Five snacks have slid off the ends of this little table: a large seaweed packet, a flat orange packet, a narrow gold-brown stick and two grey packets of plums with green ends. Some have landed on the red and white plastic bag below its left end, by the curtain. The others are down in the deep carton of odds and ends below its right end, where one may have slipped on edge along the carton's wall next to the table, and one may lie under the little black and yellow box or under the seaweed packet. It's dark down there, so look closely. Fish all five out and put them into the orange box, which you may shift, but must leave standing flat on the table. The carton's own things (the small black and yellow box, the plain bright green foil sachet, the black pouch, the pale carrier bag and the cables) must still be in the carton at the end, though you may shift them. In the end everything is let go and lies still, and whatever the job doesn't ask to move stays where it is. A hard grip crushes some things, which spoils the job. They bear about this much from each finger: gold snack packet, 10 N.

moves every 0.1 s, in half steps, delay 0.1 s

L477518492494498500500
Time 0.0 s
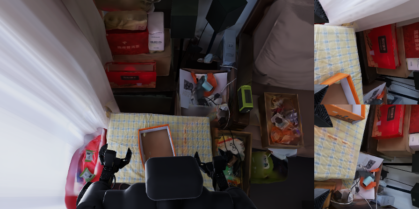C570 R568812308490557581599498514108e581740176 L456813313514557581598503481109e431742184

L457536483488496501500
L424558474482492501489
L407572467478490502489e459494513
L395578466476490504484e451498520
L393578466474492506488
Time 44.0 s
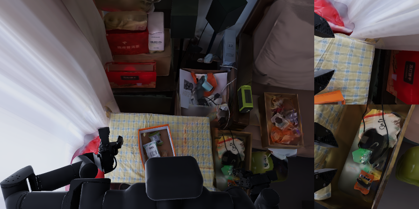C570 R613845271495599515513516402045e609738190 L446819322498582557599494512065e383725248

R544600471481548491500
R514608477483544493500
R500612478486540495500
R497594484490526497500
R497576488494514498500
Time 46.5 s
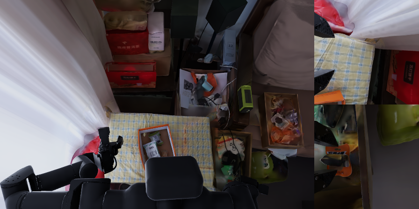C570 R622886261506600499471500404047e597761207 L446819322498582557599494512065e383725248

R498510500
R500514500
R498510500
R500510502
R500514500
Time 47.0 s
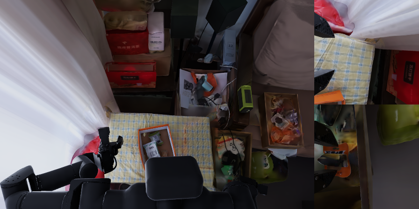C570 R622889261506600498471500404047e596762209 L446819322498582557599494512065e383725248

R500510500
R500510500
R502512502
R500510500
R500508500
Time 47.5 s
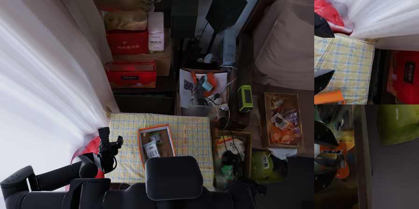C570 R622892261506600499471500404047e596763211 L446819322498582557599494512065e383725248

R500508500
R500506500500500500476
R498502502500500500476
R498500500500500500460
R500498500500500500470
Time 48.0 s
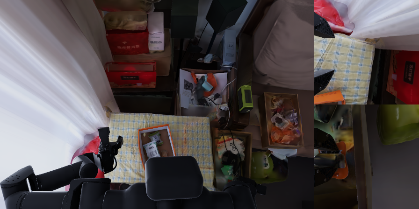C570 R622893261506600499471500404027e596764212 L446819322498582557599494512065e383725248

R500498498500500500477
R500500500500500500479
R500500500500500500479
R500500500500500500479
R494480502
R488458505
R463464517503500508490
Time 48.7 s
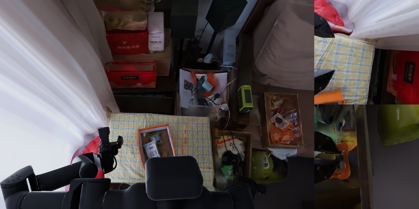C570 R621889262506600499471500404022e595763210 L446819322498582557599494512065e383725248

R440480527503500514490
R434492529503500514490
R440498529505500512490
R452510526505500508490
R461520521503500508490
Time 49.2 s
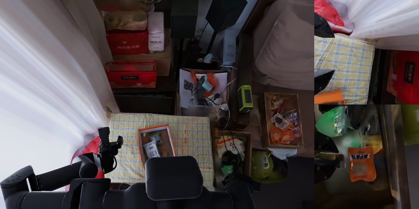C570 R608887267496600501470500405022e593763208 L446819322498582557599494512065e383725248

R477526512e504508524
R490528507e508506523
R500524502
R500520504
R502510504500498498515
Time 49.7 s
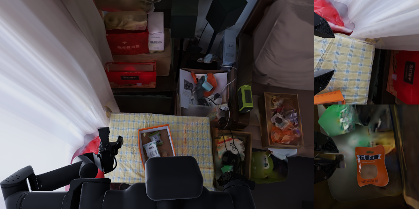C570 R603893269493600502470500405022e592766213 L446819322498582557599494512065e383725248

R502502504500498498515
R500500502500500500512
R500500504500500500505
hold
hold
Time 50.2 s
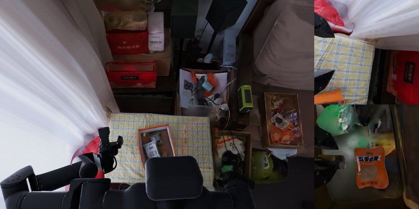C570 R603894269494600502471500404035e592766214 L446819322498582557599494512065e383725248

hold
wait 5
R502478498
R504456498
R533458485502498498522
R558470472500494494522
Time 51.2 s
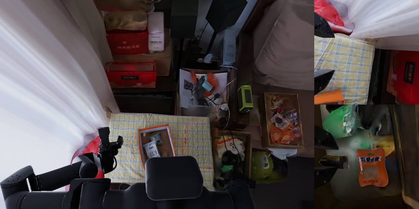C570 R604889269494600502471500404038e593764211 L446819322498582557599494512065e383725248

R577486462497492492540
R576496464497490492531
R562514469498494494530
R541528479500496496517
R519532491500498498509
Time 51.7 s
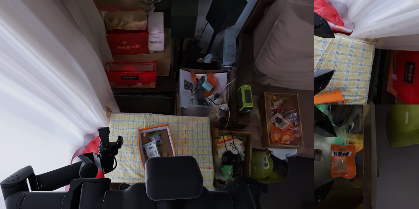C570 R620888261499600500477500403085e600760209 L446819322498582557599494512065e383725248

R508530497
R502518504
R500504504
hold
hold
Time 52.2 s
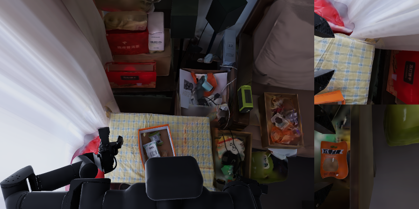C570 R622893261500600500478500403091e600762213 L446819322498582557599494512065e383725248

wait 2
R498506502
R498512502
R496514502
R496514502
R496514502
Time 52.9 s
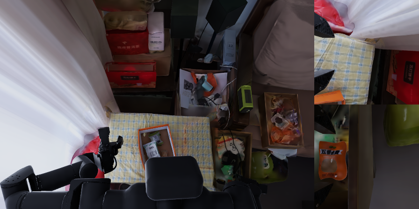C570 R622895261500600500478500402091e600762214 L446819322498582557599494512065e383725248

R496514502
R496514502
R496514502
R496514502
R496512502
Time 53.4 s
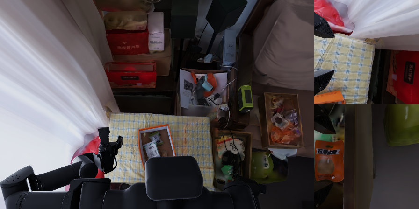C570 R622898261500600500478500402091e600764218 L446819322498582557599494512065e383725248

R496510500
R496506500502500500486
R496502500500500500486
R498500498500500500460
R498500500500500500460
